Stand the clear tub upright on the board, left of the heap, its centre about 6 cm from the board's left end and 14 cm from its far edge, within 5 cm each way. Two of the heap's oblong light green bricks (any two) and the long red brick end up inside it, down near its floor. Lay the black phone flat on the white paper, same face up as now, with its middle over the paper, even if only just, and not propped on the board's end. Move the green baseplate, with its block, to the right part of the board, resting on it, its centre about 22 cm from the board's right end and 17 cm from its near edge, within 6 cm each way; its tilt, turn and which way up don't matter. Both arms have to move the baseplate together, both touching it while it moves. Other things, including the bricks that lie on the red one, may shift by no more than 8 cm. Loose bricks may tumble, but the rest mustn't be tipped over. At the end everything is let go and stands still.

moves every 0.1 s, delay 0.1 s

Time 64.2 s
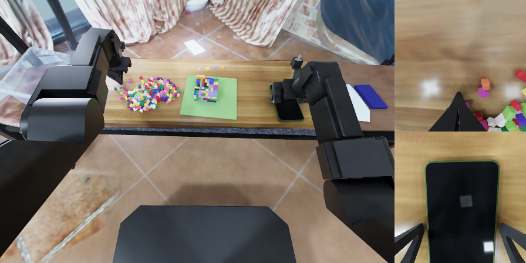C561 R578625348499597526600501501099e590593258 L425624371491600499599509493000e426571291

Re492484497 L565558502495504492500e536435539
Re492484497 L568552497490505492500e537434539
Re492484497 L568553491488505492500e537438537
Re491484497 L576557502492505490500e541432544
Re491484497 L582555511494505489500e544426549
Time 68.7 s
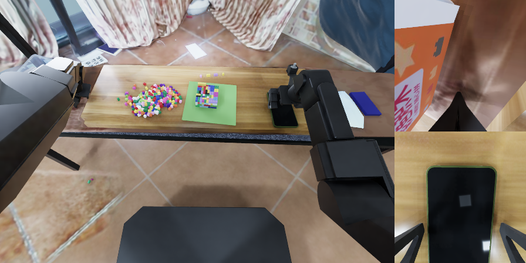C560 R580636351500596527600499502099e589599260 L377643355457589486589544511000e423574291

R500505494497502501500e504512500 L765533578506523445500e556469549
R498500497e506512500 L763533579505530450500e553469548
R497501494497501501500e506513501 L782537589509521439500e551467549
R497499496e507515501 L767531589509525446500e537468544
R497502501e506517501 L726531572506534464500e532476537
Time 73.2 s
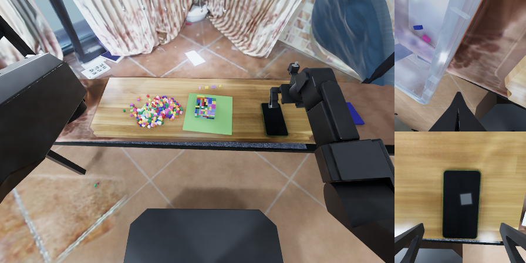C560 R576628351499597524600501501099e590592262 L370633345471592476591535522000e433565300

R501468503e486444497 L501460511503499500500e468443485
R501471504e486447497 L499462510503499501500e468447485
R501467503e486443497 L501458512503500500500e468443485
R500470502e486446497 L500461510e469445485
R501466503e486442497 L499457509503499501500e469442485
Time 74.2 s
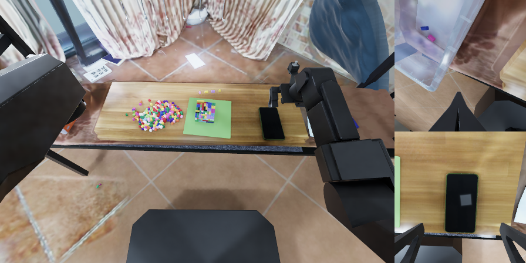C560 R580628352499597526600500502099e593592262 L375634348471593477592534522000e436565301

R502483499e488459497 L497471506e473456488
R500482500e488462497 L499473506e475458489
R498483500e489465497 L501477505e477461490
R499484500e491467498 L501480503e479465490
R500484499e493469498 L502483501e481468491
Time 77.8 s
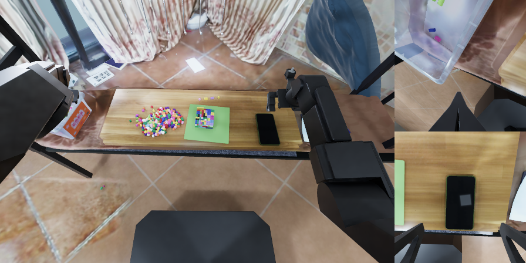C560 R583635351499597526600500502099e594595260 L379640347474595480592530525000e432567295

L491499491497500502500e497502497
L494502492499499500500e497502496
L492502492500498499500e494503495
L486501488e493504494
L487502488500498500500e492505492
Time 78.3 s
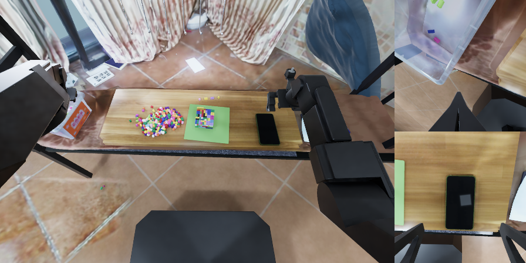C560 R583635351499597526600500502099e594595260 L376638347474595480592531525000e430568294

L489503490501499499500e492506491
L480499485496502506500e494505493
L489501491500499500500e492504492
L485498491501500501500e490503492
L481495492502500501500e489503491
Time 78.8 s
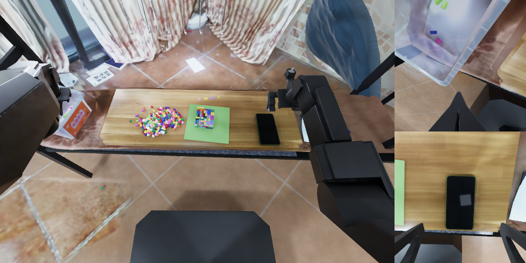C560 R583636351499597526600500502099e594595260 L374638347482597487593521528000e425569290

L476493490500500505500e488502491
L485493498503500501500e487501491
L484492498502502503500e488500492
L486491500503503502500e488500492
L487489502503504502500e488499492
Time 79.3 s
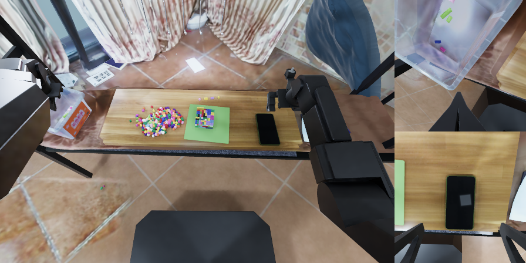C560 R583636351499597526600500502099e594595260 L370633350482598496594518528000e420569287

L487488504503504503500e488498493
L491488507504505502500e488498493
L495488509505506502500e490499493
L498489509504507502500e491499493
L500490509504508502500e491498494
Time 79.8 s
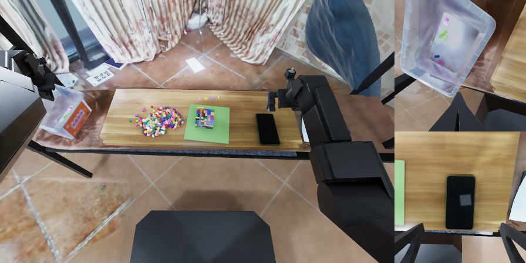C560 R583636351499597526600500502099e594595260 L370627357485599508597513520000e414567285

L503489511504509501500e491497494
L504490509503509502500e492498495
L510491510504509500500e493498495
L511493509503510502500e493499495
L512496507502510502500e494498496
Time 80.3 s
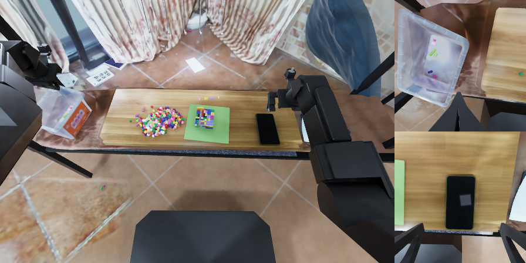C560 R583636351499597526600500502099e594595260 L377621365492598520600507505000e410565283

L514496506502510501500e495497497
L515497506502510500500e495497497
L514499503501509500500e496497498
L516500503501508499500e497497498
L514501502500508500500e498499498
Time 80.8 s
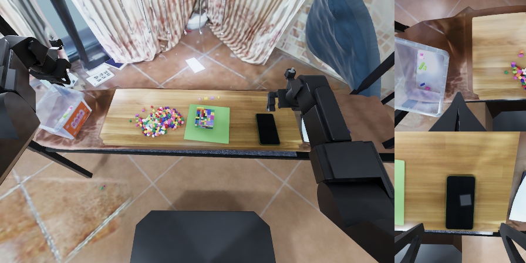C560 R583636351499597526600500502099e594595260 L387619369500597525599503490000e408563283

L514502500500507500500e498499499
L514501501501506498500e498499498
L508503498499506502500e499500498
L505503498500503500500e499500498
L504503498e499501498
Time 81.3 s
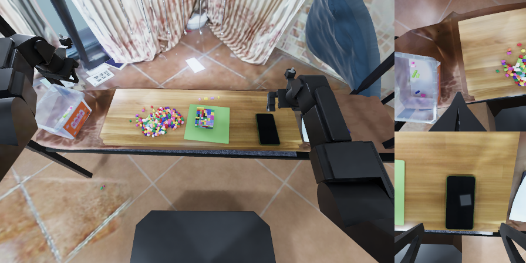C560 R583636351499597526600500502099e594595260 L393619371505596526598500481000e407563283

L501503497e500501498
L500502497
hold
hold
L500501499
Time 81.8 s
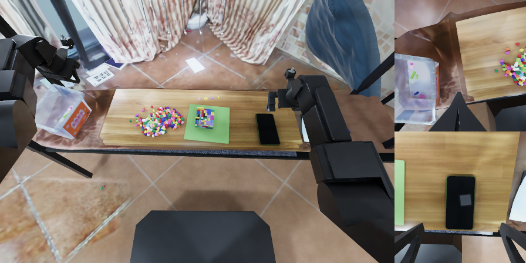C560 R583636351499597526600500502099e594595260 L393619370505596526598500480000e407563282

hold
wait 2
B505499500
B510499500
B515499500
B519499500
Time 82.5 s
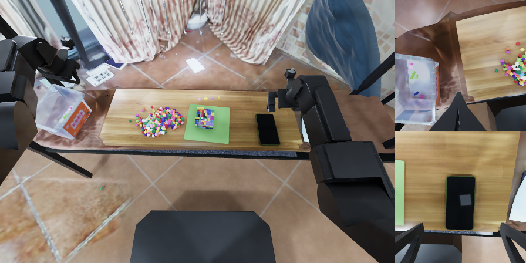C560 R583636351499597526600500502099e594595260 L393620370505596526598500480000e407563283

B521500500
B521500500
B521500500
B521499500
B521499500
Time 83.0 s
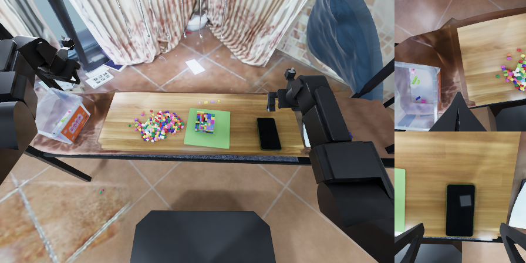C560 R578636350499597526600500501099e587595259 L388621370505596526598500479000e401564282

B521499500
B516499500
B511499500
B506499500
hold
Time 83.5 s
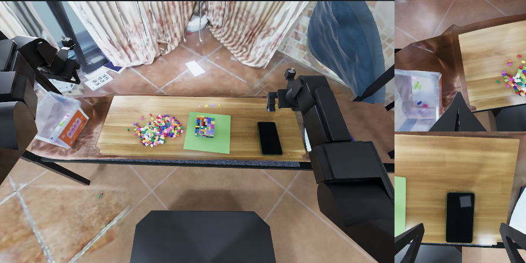C560 R584635355499597526600500501099e593594264 L394619376505596526598500479000e407562288

hold
R500505501e500506501 L500506500e500505501
R500512501e500513501 L500513500e500512501
R500519501e500519500 L499520499e500519501
R500525501e500526501 L499526500e500525501
R500530500e500530500 L500530500e500529501
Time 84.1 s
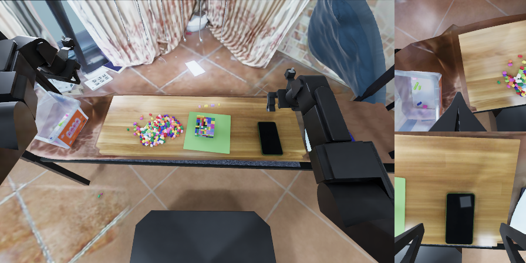C561 R581638353499597526600500503099e592597262 L391622369504597526598501481000e406565282

R500534500e500534500 L500534500e500534501
R500538500e501538500 L501538499e500537501
R500541498e502542501 L506540500499500497500e499540501
R501542497e503545500 L510541502499501497500e499543501
R501535498e504542500 L514532506500499495500e497540500
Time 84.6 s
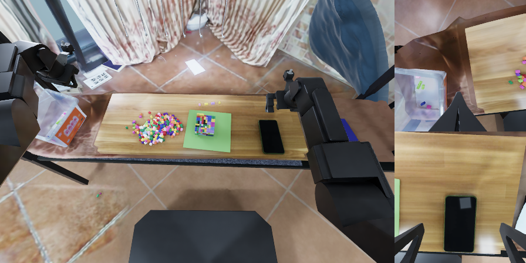C560 R575635354499596527600500502099e584592262 L382621371501597525598505479000e400561285

R501530497e506540500 L512524505500499496500e493537498
R501526498e507537500 L507521504e491535496
R501524499e507535500 L502521503e491534496
R501523499e506534500 L502520503e492532496
R500521500e506532500 L500520502e492531496
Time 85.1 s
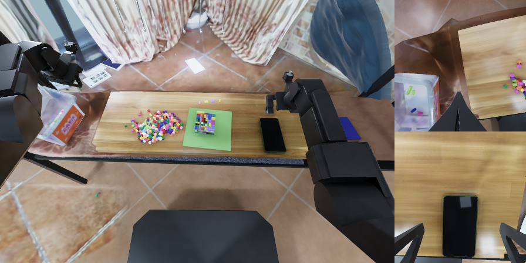C560 R580640352500597525600500501099e588596261 L391624372506597525598499479000e405565285

R500520501e505530500 L497521500e493530496
R500520501e505528500 L498523499e493529496
R500519501e505526500 L498524498e495527496
R501518501e505524500 L498525498e496526497
R502518501e504522500 L498524498e498525497
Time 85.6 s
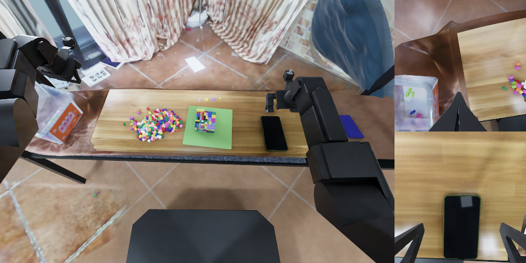C560 R580638356499597525600501500099e588596265 L391621377505597526598500479000e404564290

R502518501e504521500 L499523498e499524498
R502518501e503519500 L500522499e499522498
R502516501e503517500 L500521498e499520498
R502514501e503515500 L499519498e499518498
R502512501e503513500 L499517498e500516498
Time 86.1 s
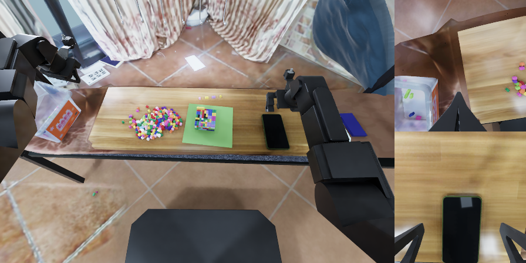C560 R574640353499597525600501501099e584599262 L385623373505597525598501479000e399566285

R502509501e503510500 L499514498e500513499
R502506501e503507500 L499510499e500510499
R502503499e503504500 L504507499e499506499
R502502499e503503500 L505506499e499505499
R501502499e503503500 L505505500e499505499
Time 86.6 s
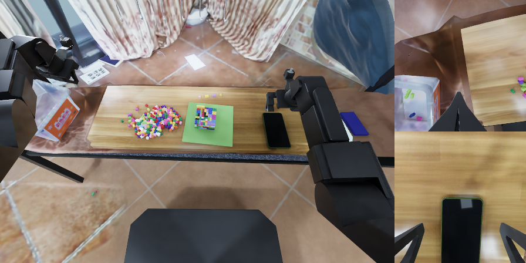C561 R580637351499596526600501501099e590596260 L390620371504597526598502479000e404563284

R501502499 L504505500
R502502499 L504505499e499505499
R502502499 L504503500e499505499
R502502499 L504502502
R502502499 L503501501
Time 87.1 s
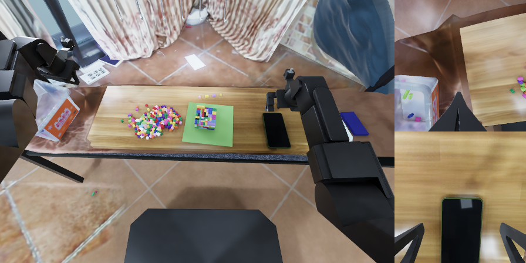C561 R581637351499596526600501501099e590596260 L390621371504597525598501479000e405563284

R501502499 Le498504498
hold
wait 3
L491501493503501500514
L483501485505502499509
L469505474505501500522
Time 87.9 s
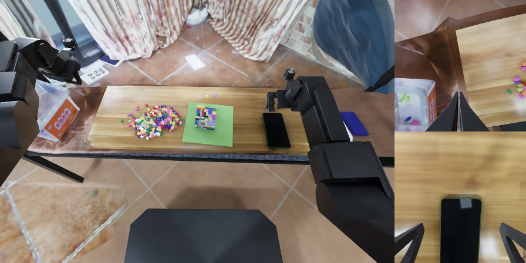C561 R581637351499597526600501501099e590595260 L392622370507596528597500475009e403565281

L462504470506500500515
L467500475506500500509
L469501476506501500517
L471501476507502499516
L469502474505500500509
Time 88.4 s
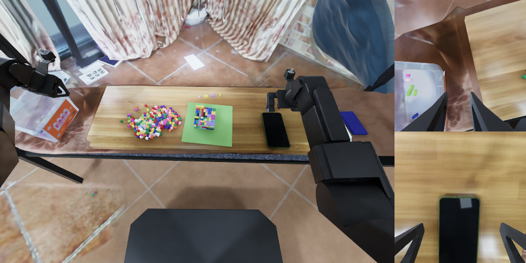C561 R581637351499597526600501501099e590595260 L378623358512592538596499472037e395569268

L469509473505500501513
L473513476506501500512
L480525480501500500507
L485534486497499501500
L495535491496500500500
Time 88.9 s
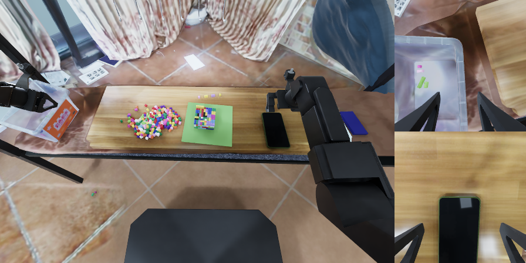C561 R581637351499597526600501501099e590595260 L368629351512588547596502471049e390568261

L499526497
L500515498498499500477
L501509497497499499477
L502504499499500499468
L501503499499500500482
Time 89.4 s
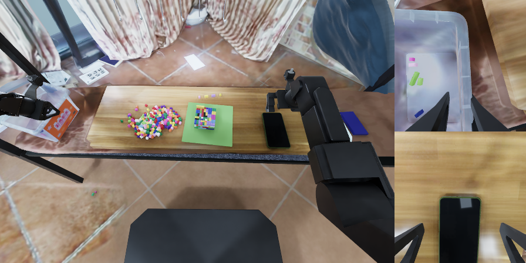C561 R581637351499597526600501501099e590595260 L367637349512589545596501471019e390565265

L501501501500500500486
hold
L509495500500499500500
L518489501500497500500
L530495500502497501499
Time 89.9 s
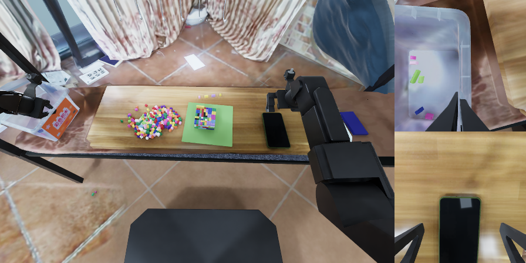C561 R581637351499597526600501501099e590595260 L369635348511590542597500475001e392569262

L537497503503495500499
L540497504503495500499
L539496504503495500499
L531498503503496500499
L523500501503497500499
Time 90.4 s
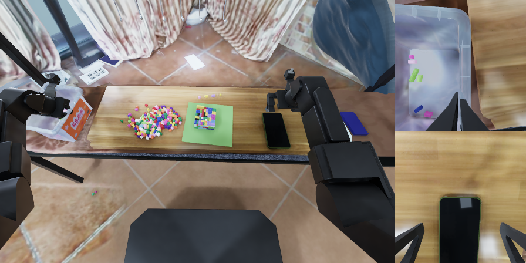C561 R581637351499597526600501501099e590595260 L385635349506590544599501485001e401584254

L510505499
L504510498
L499510497500500500539
L500509495498500500539
L499508495498499500529
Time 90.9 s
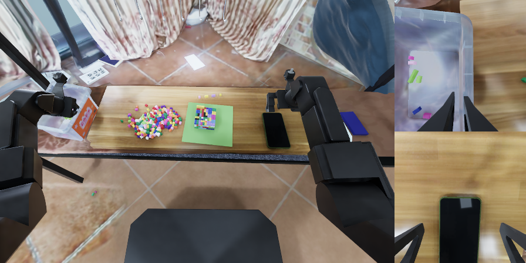C561 R581637351499597526600501501099e590595260 L389635350505588547599501487031e404588252

L499506496499500500509
L500506496
L499506496
L499506496
L499491497494500501500
L499475498490500501500
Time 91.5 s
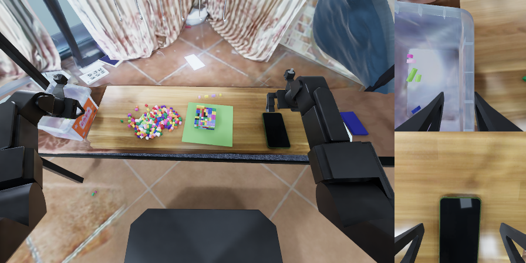C561 R581637351499597526600501501099e590595260 L389638347504592540599501487039e404587253

L500460510494500501506
L499450519497500502506
L500464516
L499481511504501501500
L499492505
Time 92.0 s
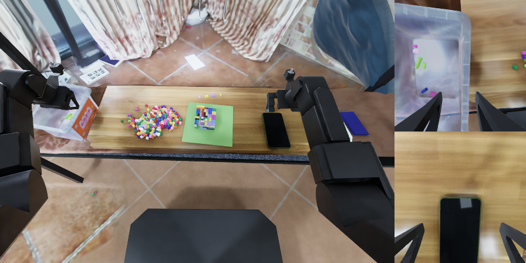C561 R581637351499597526600501501099e590595260 L389626348503596529599501487044e404585257

L499493504
L499493504
L499493504
L499494503
L498496502
L497497501
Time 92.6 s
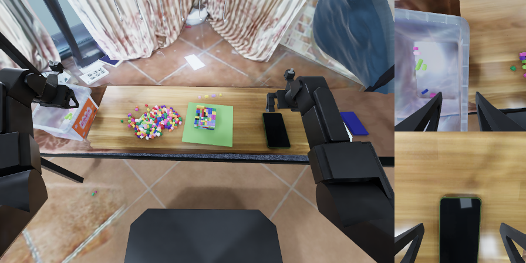C561 R581637351499597526600501501099e590595260 L389625349503595531599501487044e404585257

L498499501
hold
hold
hold
hold
L510500500501506499464
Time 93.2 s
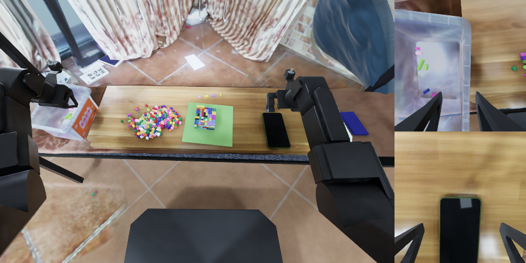C561 R581637351499597526600501501099e590595260 L389625349503595531599501487044e404585257

L519500498501512499464
L532502495501519500478
L542505493501524500500
L544513493498526502500e496497500
L544517496496527504500e495493509
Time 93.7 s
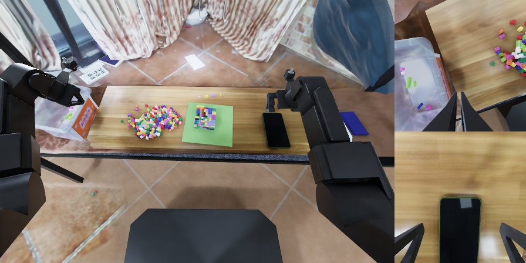C561 R581637351499597526600501501099e590595260 L403623349514594532590501457005e404584258

Re507497502 L539517500494527508500
Re508497502 L536512508495525508500
R504500501 L539514512495525508500
R503499502 L545520510493526507500
R502499501 L548521509492526507500
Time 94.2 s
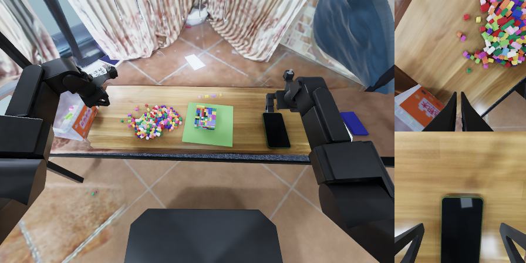C561 R580637351499597526600501501099e592595260 L425629352513598517554507416005e407578271

L545519509493525508500
L544518509494526508500
L544518509493526508500e528473545
R499505489e509501491 L536516506493522507500e527471541
R500509478e512504480 L524514504494519508500
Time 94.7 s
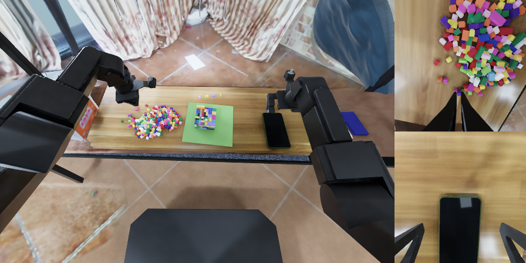C561 R581638350499597526600502500099e593595257 L447635357504600505509504401005e418569289

R503513468 L513518500496510505500
R500516464 L509520498497503504500
R498513477 L504522497498501502500
R499511491 L502521498
R499505499 L499512499
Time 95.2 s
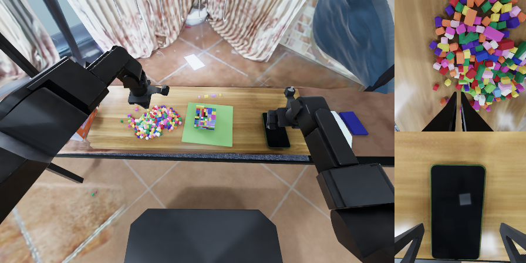C561 R582645338500597525600500501099e596597248 L451643358502600502499502400005e425563297

R499502500 L500505498
L502503499
L503503500
L503503500
L502503499
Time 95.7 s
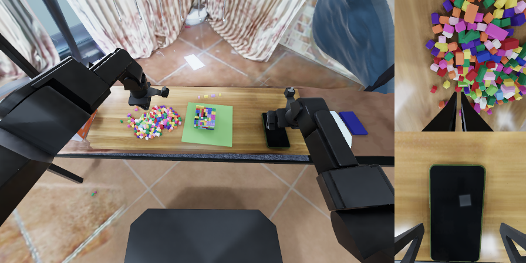C561 R582645338500597526600500501099e596598248 L451644358501600501499501400005e426562298

L502502499
L502502500
L502502500
hold
hold
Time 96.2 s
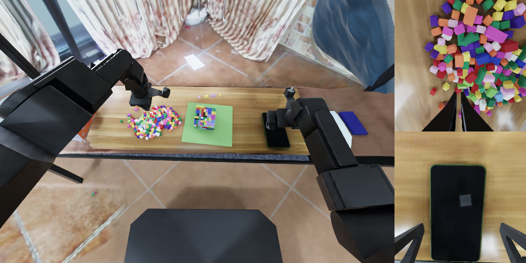C561 R582645338500597525600500501099e596598248 L451644357501600501499501400005e427562298

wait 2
R496505500500502500500 L496505498
R492509501500504500500 L492510495
R492512501 L492513494
R492512500 L492515494
R498511499 L492515493498499502500
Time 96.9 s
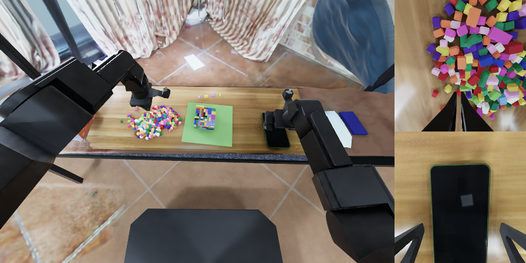C561 R580648338500597526600501497099e594598248 L451646358501600502499502400005e427562299

R499510499 L495513494
R498509500 L501511495
R497508500e502499503 L503509496
R496507500e503499502 L501506499500500500500
R496505500 L498504502501499501500
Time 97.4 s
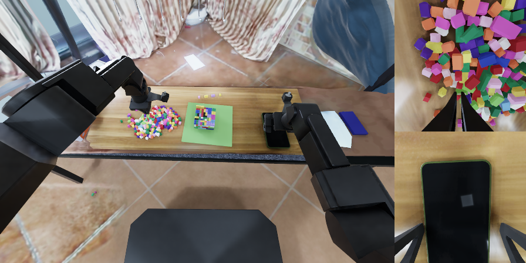C561 R580652338500597525600501497099e594599248 L450650357500600502500502400005e429562299

R499502501 L498502506502498501500
R499501502 L499502508503498500500
R499501501 L499501509503498500500
R499501501 L498502508503498501500
R499502501 L498502509503498501500
